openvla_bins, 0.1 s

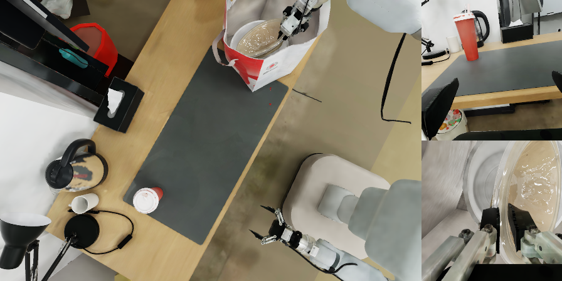R 252 -366 872, -22 22 95, -74 -68 -2, 9. L 170 302 950, -88 -47 7, 47 -87 13, 98. Camera 1063, 0 -5 -100

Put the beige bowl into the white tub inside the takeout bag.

128 128 132 128 129 128 0 128 128 128 128 128 128 255
